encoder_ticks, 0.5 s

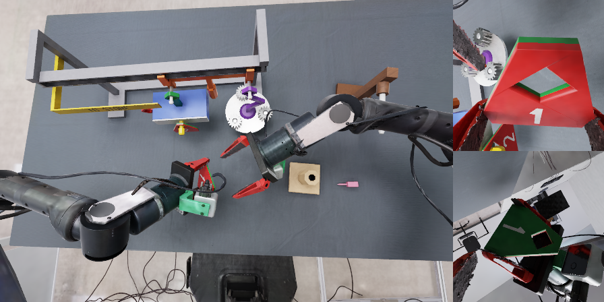R joints 30 145 -71 -128 45 -44, 327 11 263, -45 83 -34, -84 -26 48, 97. L joints -34 136 -28 40 73 -3, 322 84 221, 36 -48 -80, -84 22 -50, 72. Camera 304 -8 717, 15 7 -99, -2 -100 -7
2384,3700,1245,591,2557,1552,97,1659,3601,1733,2501,2875,2016,72

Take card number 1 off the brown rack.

2384,3700,1245,591,2557,1552,98,1758,3476,1579,2315,2837,1744,55
